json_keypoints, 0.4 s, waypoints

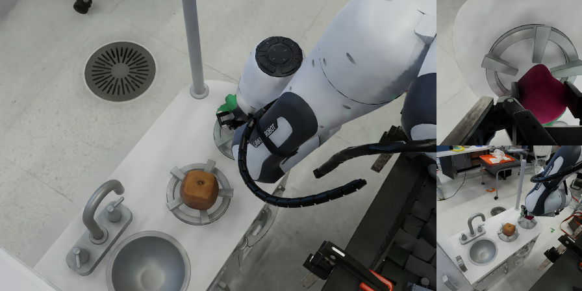R 622 -73 74, 18 -11 -98, 57 82 1, 52. Camera 363 382 1061, 25 -35 -90, -81 -59 0
{"arm": {"points": [600.5, -60.4, 191.5, 601.2, -102.7, 73.6, 642.1, -43.8, 74.6]}}

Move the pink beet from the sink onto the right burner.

{"arm": {"points": [602.8, -64.0, 197.1, 613.4, -90.5, 79.5, 631.5, -64.7, 79.5]}}
